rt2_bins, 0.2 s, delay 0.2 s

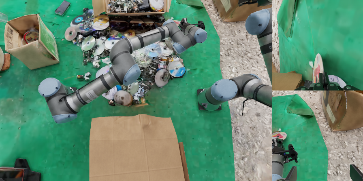R 370 -543 437, 48 -1 -88, -2 -100 0, 88. L 545 -310 57, 75 19 -64, -62 -15 -77, 4. Camera -300 -13 1125, 30 1 -95, 2 -100 -1

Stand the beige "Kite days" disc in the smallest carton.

0 128 128 128 128 128 128 0 99 129 150 125 129 131 255
